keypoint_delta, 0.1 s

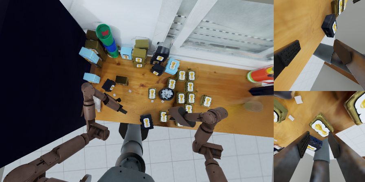R 240 819 -131, -31 94 -13, 68 12 -72, 42. L -115 849 -83, 61 64 -48, 49 -77 -41, 82. Camera 946, -1 100 7, 100 1 0

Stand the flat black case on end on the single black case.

R478510494501501491489495491 L509523473503468491547479510
